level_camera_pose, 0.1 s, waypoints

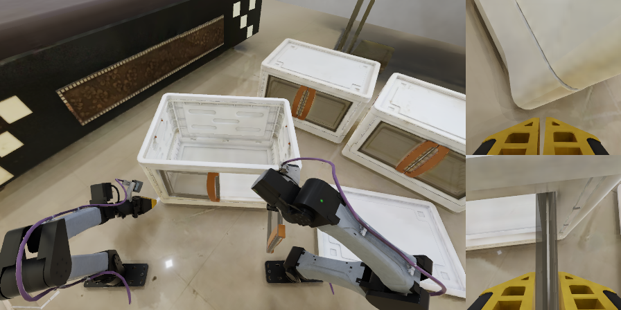R 159 562 287, 9 79 60, 99 0 -15, 11. L -298 767 355, 76 46 46, 65 -60 -48, 0. Camera 831, 2 79 62, 100 -3 0
R540641322509579560599500485011 L426692339576546546565440452000

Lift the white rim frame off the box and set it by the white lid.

R538642321505579561598507482050 L425693335577546544563437455000
